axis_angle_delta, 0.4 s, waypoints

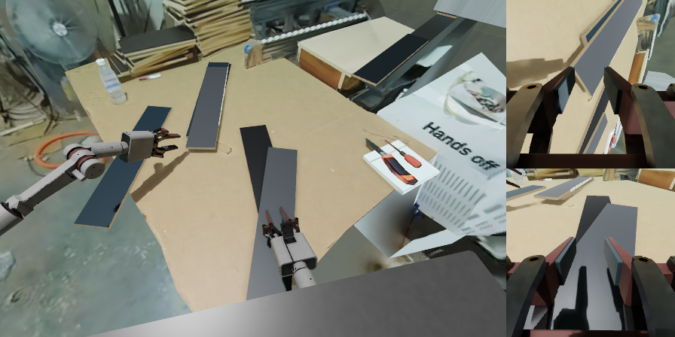R 425 -141 72, 92 2 -39, 2 -100 0, 35. L 762 139 89, 57 -60 -55, 38 -40 83, 36. Base. Head -12 52. Camera 113 -11 696, 61 -13 -78, -20 -98 0

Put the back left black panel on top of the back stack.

right position: -2.3 13.1 3.0; rotation: 0.88 -0.19 0.43 26.9; gripper: 3.6
left position: 0.0 0.0 0.0; rotation: -0.18 0.60 -0.78 0.1; gripper: 3.6
head: 0.1 -0.1
